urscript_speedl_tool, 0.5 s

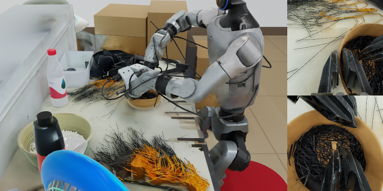R -20 582 1055, -36 83 -44, -76 1 65, 4. L -63 572 1027, -31 62 72, 86 -15 49, 6. Camera 612, 0 49 87, 100 0 0

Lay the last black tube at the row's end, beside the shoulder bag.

speedl(in_tool([-0.004, 0.000, 0.006, 0.00, 0.00, 0.00]), a=5) # right
rq_move(246) # right
speedl(in_tool([0.000, 0.000, 0.000, 0.00, 0.00, 0.00]), a=5) # left
rq_move(242) # left
